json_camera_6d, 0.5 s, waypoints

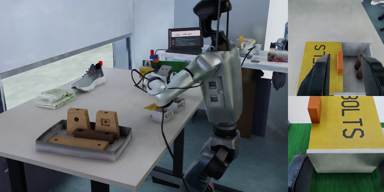R 50 -128 1778, -75 -21 62, -1 -94 -33, 56. L 119 -25 1458, 52 21 83, 81 18 -56, 25. Camera 549, 0 -94 -33
{"right": {"position": [0.050, -0.128, 1.778], "rotation": [-0.657, 0.257, -0.708, -0.011, -0.943, -0.332], "gripper": 0.056}, "left": {"position": [0.119, -0.025, 1.458], "rotation": [0.267, -0.961, 0.075, 0.811, 0.182, -0.556], "gripper": 0.025}}

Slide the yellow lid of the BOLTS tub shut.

{"right": {"position": [0.053, -0.129, 1.778], "rotation": [-0.650, 0.255, -0.716, -0.008, -0.944, -0.329], "gripper": 0.016}, "left": {"position": [0.119, -0.025, 1.458], "rotation": [0.265, -0.961, 0.075, 0.811, 0.180, -0.557], "gripper": 0.024}}
